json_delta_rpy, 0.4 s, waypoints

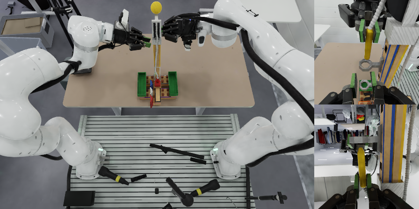R 439 2 431, -1 98 -18, -100 -1 -2, 12. L 447 47 356, 2 -94 -35, -100 -5 8, 26. Camera -192 -1 1043, 41 1 -91, 0 -100 -1

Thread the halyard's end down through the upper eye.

{"right": {"position": {"x": -0.2, "y": 0.2, "z": 0.0}, "rotation": {"roll": -0.1, "pitch": 0.0, "yaw": 0.0}, "grip": 0.00}, "left": {"position": {"x": -2.8, "y": -3.1, "z": -12.5}, "rotation": {"roll": 0.1, "pitch": -3.6, "yaw": -2.0}}}
